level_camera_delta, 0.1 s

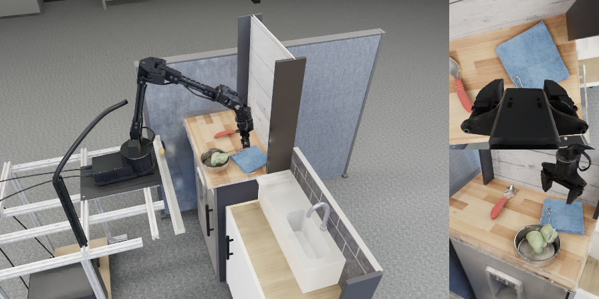R 62 789 987, 15 98 12, 9 11 -99, 56. Camera 878, 0 65 76, 100 1 0

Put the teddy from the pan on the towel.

R487501496500506502500
